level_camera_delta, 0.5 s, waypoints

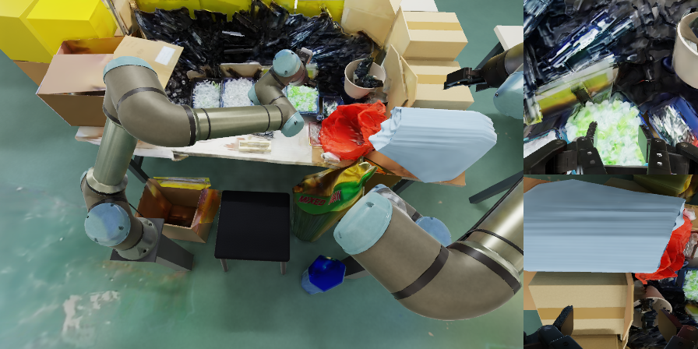R 554 548 542, 0 88 48, -100 -3 4, 88. L 169 784 805, 34 77 54, 84 1 -54, 47. Camera 972, -1 90 44, 100 1 0

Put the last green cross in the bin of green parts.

L504448469500500499540
